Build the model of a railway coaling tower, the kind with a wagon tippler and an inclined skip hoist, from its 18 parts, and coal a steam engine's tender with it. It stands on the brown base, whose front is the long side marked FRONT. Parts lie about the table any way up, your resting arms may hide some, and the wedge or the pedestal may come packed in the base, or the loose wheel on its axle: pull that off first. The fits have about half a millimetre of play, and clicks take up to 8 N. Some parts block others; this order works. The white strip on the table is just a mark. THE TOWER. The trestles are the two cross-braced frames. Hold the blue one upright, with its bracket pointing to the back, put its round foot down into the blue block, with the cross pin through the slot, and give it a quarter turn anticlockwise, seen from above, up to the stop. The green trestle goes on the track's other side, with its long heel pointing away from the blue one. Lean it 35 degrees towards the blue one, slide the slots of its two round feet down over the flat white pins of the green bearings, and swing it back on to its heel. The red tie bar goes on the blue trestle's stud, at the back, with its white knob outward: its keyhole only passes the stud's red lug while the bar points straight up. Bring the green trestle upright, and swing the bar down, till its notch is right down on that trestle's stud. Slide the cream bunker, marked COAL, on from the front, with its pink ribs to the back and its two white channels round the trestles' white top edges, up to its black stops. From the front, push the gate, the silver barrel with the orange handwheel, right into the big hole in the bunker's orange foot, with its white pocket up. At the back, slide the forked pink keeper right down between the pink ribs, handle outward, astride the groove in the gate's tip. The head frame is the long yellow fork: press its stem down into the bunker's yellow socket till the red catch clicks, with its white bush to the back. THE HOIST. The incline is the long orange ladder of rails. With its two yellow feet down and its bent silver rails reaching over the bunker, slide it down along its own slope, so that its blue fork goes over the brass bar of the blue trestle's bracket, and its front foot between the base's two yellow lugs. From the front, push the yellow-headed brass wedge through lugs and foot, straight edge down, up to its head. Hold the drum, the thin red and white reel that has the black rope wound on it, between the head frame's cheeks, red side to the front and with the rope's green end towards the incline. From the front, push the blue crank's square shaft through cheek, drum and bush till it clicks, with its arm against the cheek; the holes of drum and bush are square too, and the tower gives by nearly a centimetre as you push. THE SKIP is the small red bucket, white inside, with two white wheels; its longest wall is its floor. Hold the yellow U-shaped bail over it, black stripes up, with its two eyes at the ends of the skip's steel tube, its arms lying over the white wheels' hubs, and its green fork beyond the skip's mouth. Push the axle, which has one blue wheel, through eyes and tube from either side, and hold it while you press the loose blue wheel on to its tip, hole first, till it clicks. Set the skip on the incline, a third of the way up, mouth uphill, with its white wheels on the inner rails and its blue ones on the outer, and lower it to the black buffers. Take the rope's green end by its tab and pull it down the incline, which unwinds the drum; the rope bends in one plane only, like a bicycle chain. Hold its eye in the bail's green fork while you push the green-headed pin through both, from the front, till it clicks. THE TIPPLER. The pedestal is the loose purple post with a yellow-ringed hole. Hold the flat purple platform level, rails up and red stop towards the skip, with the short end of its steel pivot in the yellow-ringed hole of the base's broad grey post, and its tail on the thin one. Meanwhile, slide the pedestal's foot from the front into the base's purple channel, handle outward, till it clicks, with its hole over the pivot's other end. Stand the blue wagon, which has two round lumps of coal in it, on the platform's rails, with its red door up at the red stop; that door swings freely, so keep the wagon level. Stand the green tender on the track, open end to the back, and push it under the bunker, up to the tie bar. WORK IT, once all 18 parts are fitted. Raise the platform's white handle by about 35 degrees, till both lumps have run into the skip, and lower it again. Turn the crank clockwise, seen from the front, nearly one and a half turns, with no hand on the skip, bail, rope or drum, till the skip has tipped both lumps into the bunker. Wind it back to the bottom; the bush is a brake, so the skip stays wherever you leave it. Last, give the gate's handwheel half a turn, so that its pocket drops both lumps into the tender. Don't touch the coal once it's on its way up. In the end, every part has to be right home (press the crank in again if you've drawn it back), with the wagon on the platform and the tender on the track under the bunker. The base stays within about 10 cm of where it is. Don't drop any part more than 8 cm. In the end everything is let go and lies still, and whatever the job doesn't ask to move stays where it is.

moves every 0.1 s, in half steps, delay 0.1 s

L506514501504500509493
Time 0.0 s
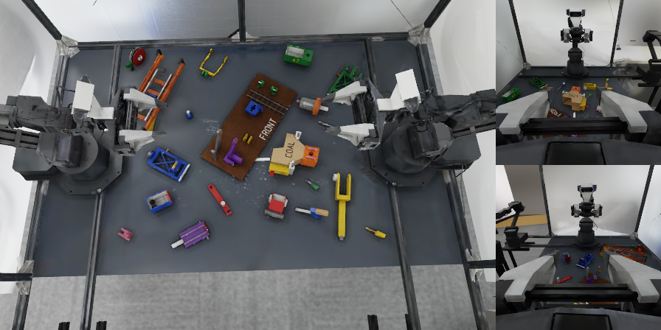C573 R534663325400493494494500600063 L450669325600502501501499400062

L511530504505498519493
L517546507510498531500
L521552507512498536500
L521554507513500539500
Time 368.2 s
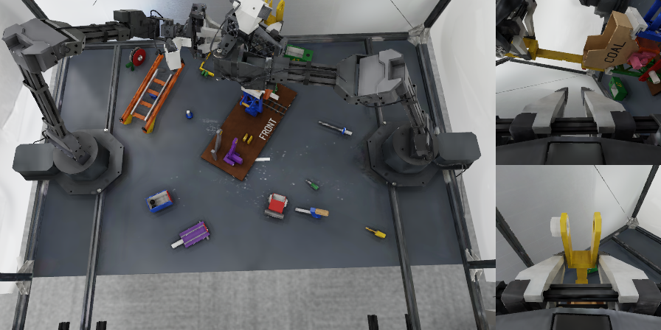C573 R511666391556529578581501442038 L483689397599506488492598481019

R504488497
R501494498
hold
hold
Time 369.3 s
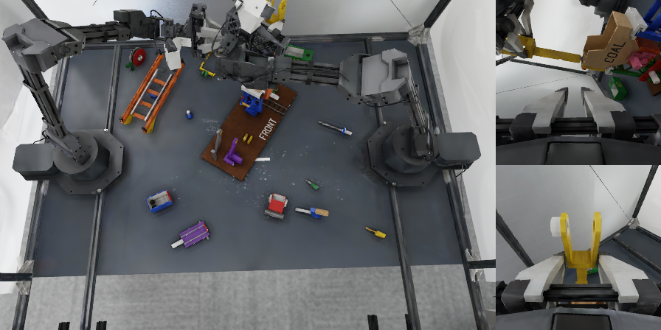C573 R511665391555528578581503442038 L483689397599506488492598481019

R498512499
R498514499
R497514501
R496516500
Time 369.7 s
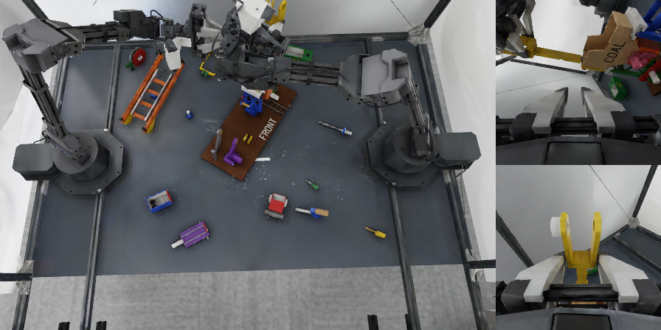C573 R511665390556528578581503441038 L483689397599506488492598481019

R497516501
R497516501
R497516501
R497516501
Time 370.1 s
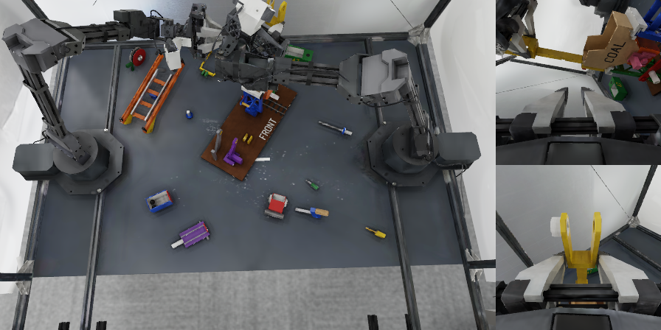C573 R511666390556528578581503441038 L483689397599506488492598481019

R497518501
R497518501
R496520500
R496522500
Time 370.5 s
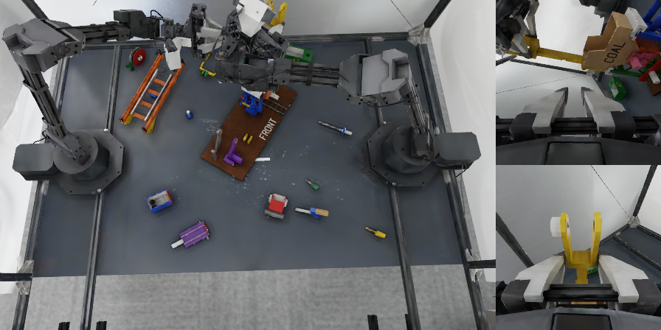C573 R512667390556528578581504441038 L483689397599506488492598481019

R496526500
R500500500500500500490
hold
hold
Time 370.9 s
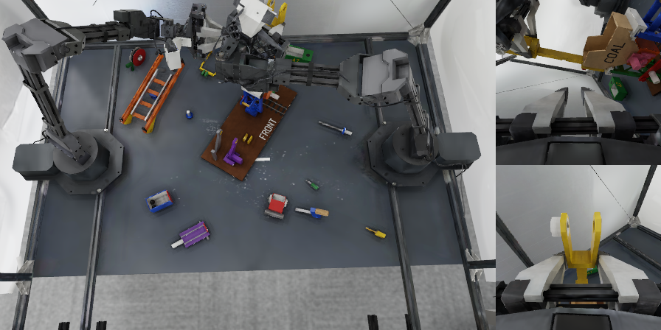C573 R512667390555527579581504441038 L483689397599506488492598481019

hold
R500506500
R501508503
R502508501
R503508499
R503508499
R501506498
R499508497
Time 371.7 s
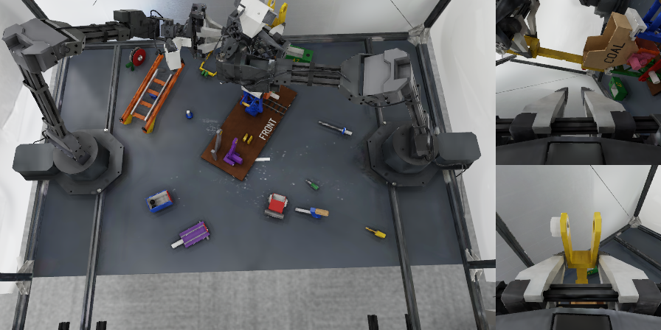C573 R512667390555527579581505442038 L483689397599506488492598481019

R498506499
R497508498
R494506499
R494508499
R495506502
R495508504
R497508505
R497508505
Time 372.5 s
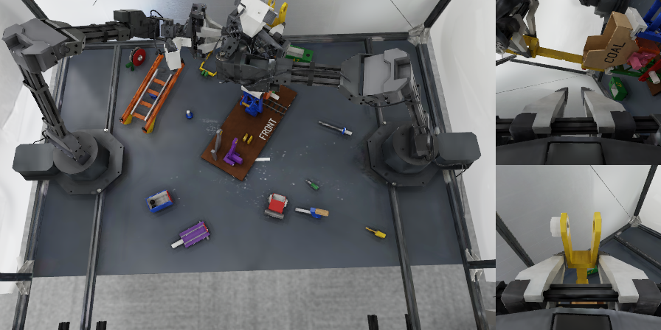C573 R512666390555528579581505442038 L483689397599506488492598481019

R500510504
R501510503
R502510501
R499508502
R497506501
R497508501
R498508503
R497508501
R497508501
R497508501
R497508501
R497506501
R497506501
R499506502
R499508502
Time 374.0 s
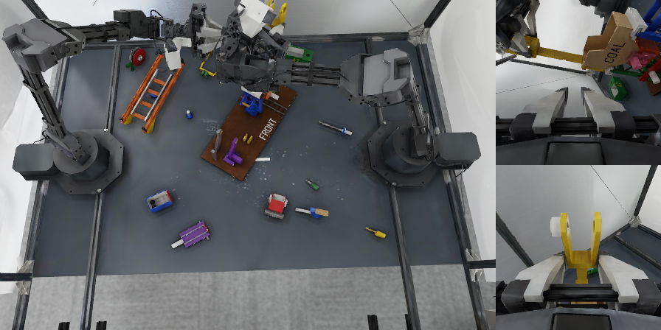C573 R512667390555528579581505441038 L483689397599506488492598481019

R499508502
R499506502
R499504502
R499506502
R499508502
R499510502
R499512502
R499514502
R500514500
R499514502
R500514500
R500514500
R500514500
R499514502
R500514500
R500514500
R500514500
R502510501
R503508502
R502508501
R503508502
R502510501
R502510501
R502508501
R502508501
R502508501
R502510501
R503506502500500500490
R504504500
R503504502
R503504502
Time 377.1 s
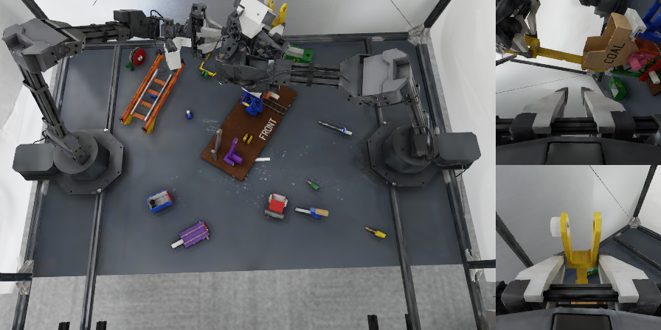C573 R512667390556526579581505441038 L483689397599506488492598481019

R503504502
R504504500
R503504502
R503502502
R503504502
R503504502
R504502500
R504500500
hold
R504500500
hold
R504500500
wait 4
R504502500
R504504500
R503506499
R503510499
R503512499
R503514499
R503516502
R502518501
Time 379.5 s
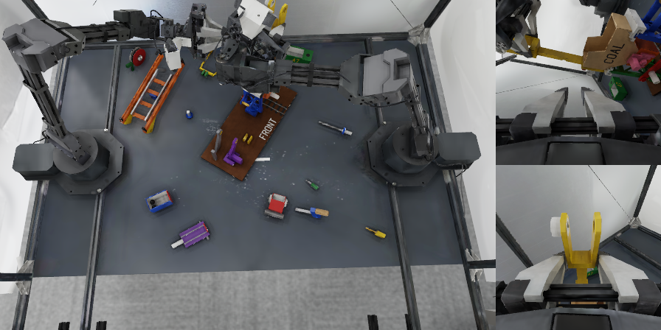C573 R512667390555526579581506441038 L483689397599506488492598481019

R502520501
R502522501
R500500500500500500490
hold
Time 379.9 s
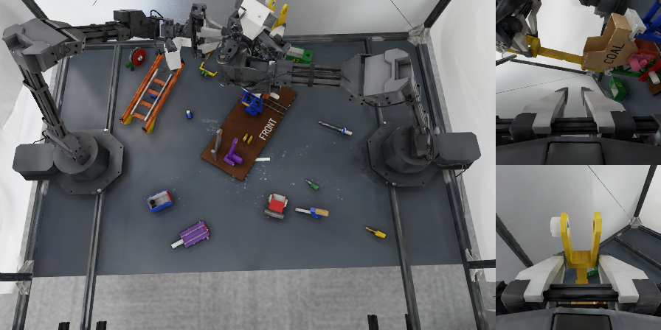C573 R512667390555526579581507441038 L483689397599506488492598481019

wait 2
R501506503
R501508503
R503506502
R504508500
R504506500
R504506497
R501508498
R501506498
R498506499
R498506499
R497506501
R496506503
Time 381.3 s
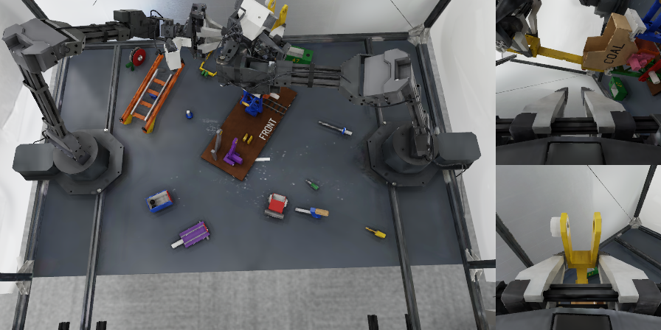C573 R512667390555525579581507442038 L483689397599506488492598481019

R498506503
R502506505
R502506505
R504508505
R503508502
R502508501
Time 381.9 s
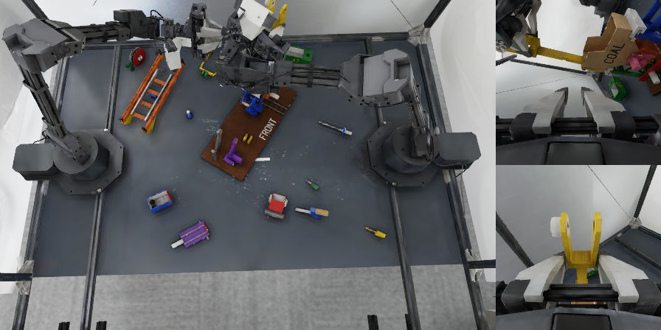C573 R512667390555525579581506442038 L483689397599506488492598481019

R502506501
R502506501
R502506501
R502506501
R501506503
R502506501
R502506501
R502506501
R502506501
R502506501
R502506501
R502508501
R502510501
R501512503
R502514501
R501514503
R500500500
hold
R502500501
hold
hold
R502498501
hold
hold
R502496501
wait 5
R502496501503500499490
R503496502
R502496501
hold
hold
hold
hold
R502496501
hold
hold
hold
R499494502497502501490
R497494505495502502490
R494492506493504501490
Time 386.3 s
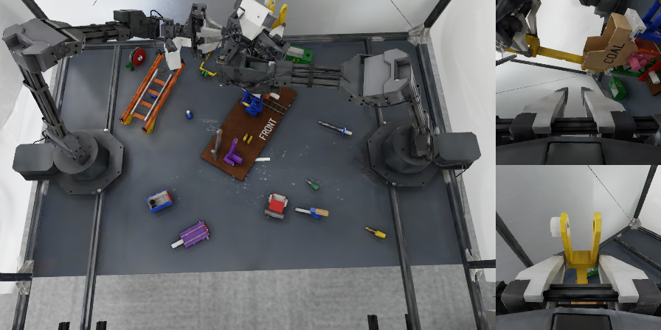C573 R512666390555525579581506442038 L483689397599506488492598481019

R492496509491506500490
R495500509494506499490
R495504504
R496506503
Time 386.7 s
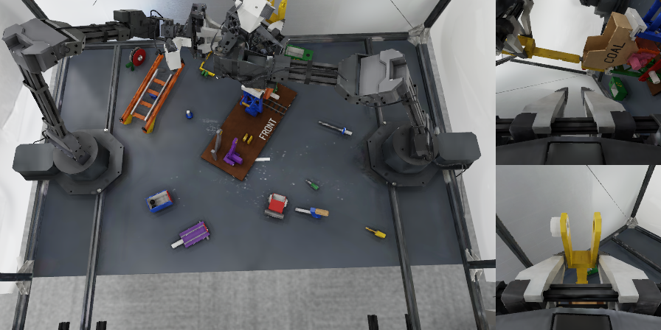C573 R512664391557528577580503440038 L483689397599506488492598481019

R496506503
R495508502
R495508502
R497506501
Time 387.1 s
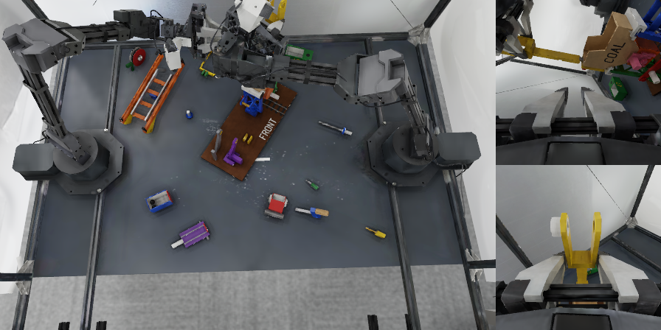C573 R511665391557528577580503439038 L483689397599506488492598481019

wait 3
R499504497
R498504495499498502490
R500504496
R499502497
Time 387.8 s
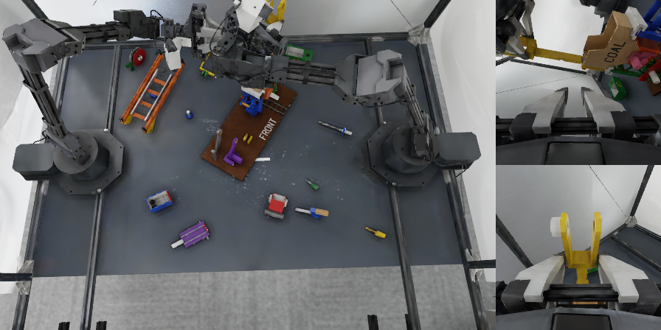C573 R511665391558529576579503439038 L483689397599506488492598481019

hold
hold
hold
R500498496
R500496496
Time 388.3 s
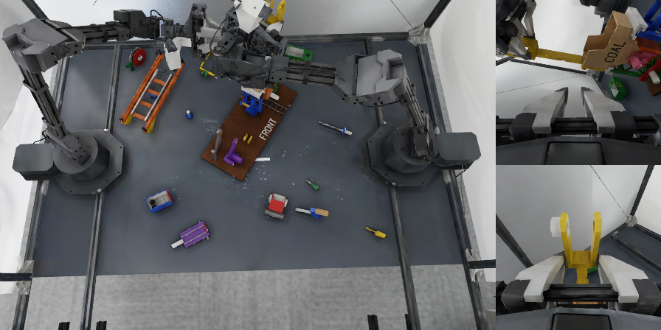C573 R511666391558529576579502439038 L483689397599506488492598481019

R500496496
R500496496
R499496497
R499496497
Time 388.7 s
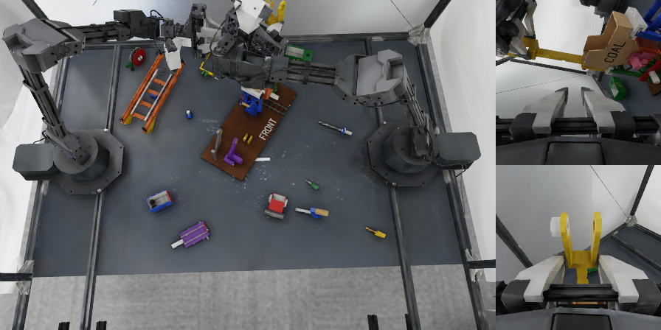C573 R511666391557529577579503439038 L483689397599506488492598481019

R501496498
R499494497
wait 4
R499498497
R498496495
R498498495
R497498496
R497498496
R497498496
hold
R497500496
hold
hold
hold
R499500497501500498490
R498500495
hold
hold
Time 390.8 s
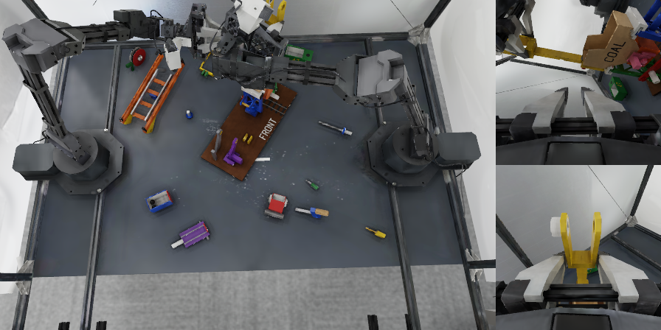C573 R511665390558528577579504439038 L483689397599506488492598481019

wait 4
R498504499
R498506499
R500506500
R499508502
R500510500
R498514499
R497516501
R500516500
R500518500
R497520501
R497518501
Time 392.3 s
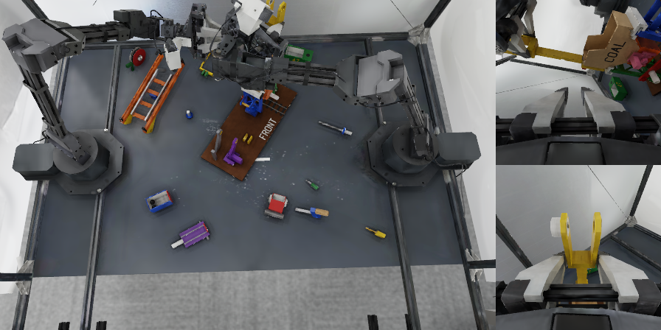C573 R511666390558528577579503439038 L483689397599506488492598481019

R497518501
R499516502
R500514500
R497516501
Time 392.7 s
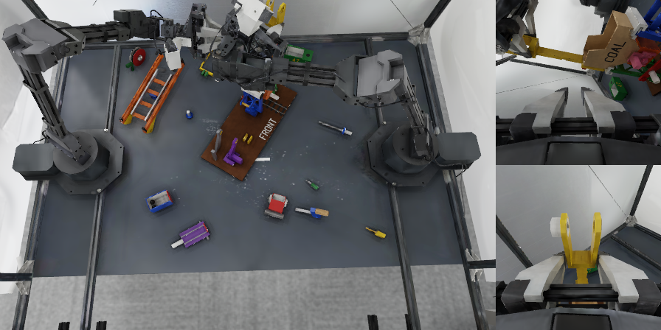C573 R511666390558528577579504439038 L483689397599506488492598481019

R500500500
R500500500
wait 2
R502498501
R502496501
R503498499
R505498498
R505500498
R504502500
R505504498
R504506500
R503508499
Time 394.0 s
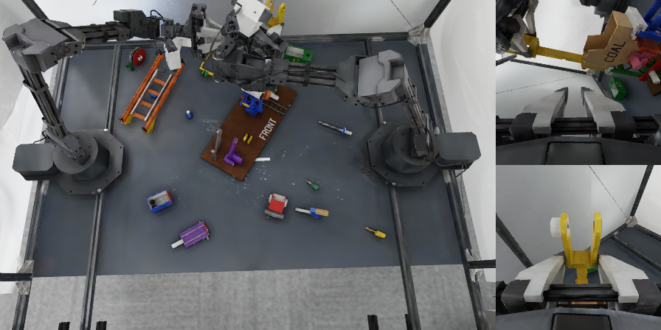C573 R511667390557528577580503440038 L483689397599506488492598481019

R503510499
R504510500
R504512500
R503514499
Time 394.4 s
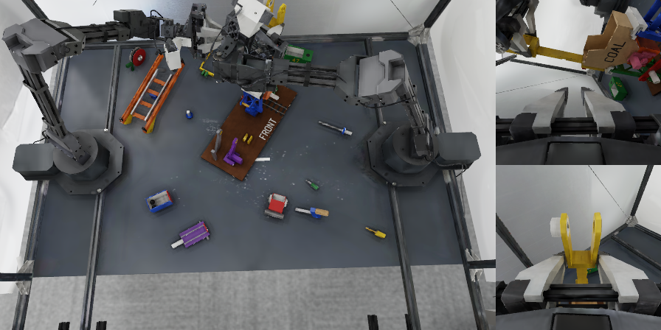C573 R511667390557527577580504440038 L483689397599506488492598481019

R504516500
R500500500500500500490
hold
hold
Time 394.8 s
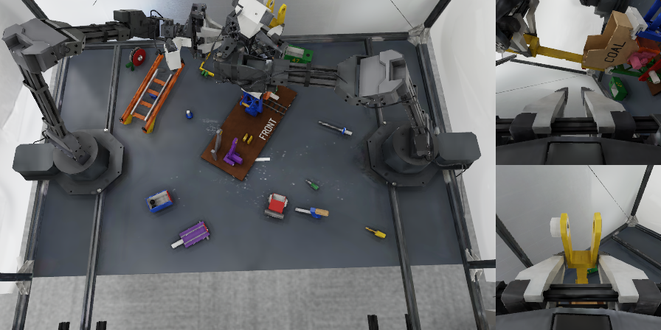C573 R511667390557527577580504440038 L483689397599506488492598481019

hold
R501500503
R501498503
R503496504
R504494505
R504492505
R504490505
R504490505
R504494505
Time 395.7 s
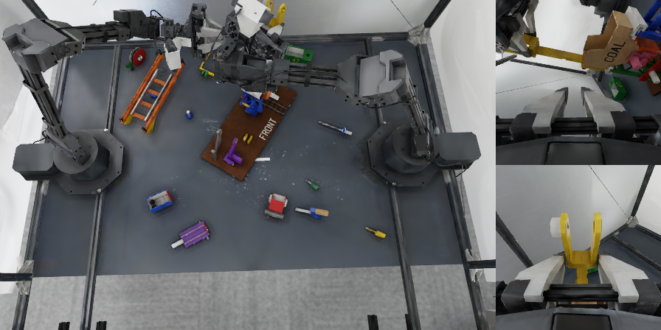C573 R511666390557528578580504440038 L483689397599506488492598481019

R504492505
R504492505
R504494505
R504496505
R504496505
R504496505
R504496505
R504494505
R503496504
R503496504
R504496505
R503498504
R503496504
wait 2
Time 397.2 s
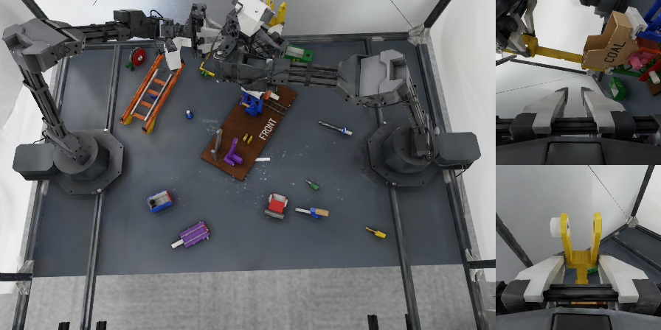C573 R511665390557528578580504440038 L483689397599506488492598481019

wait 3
R501502503497502498490
R496504503496502495490
R496506503496502495490
R496512503
R495516502
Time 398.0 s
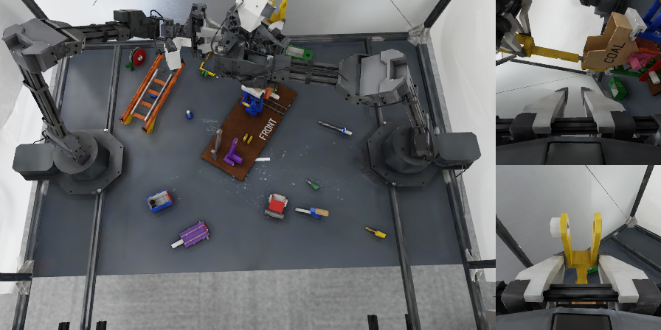C573 R512664390557529577580503440038 L483689397599506488492598481019

R496518500
R495518502
R495518502
R496516500
R497510498
R498506499
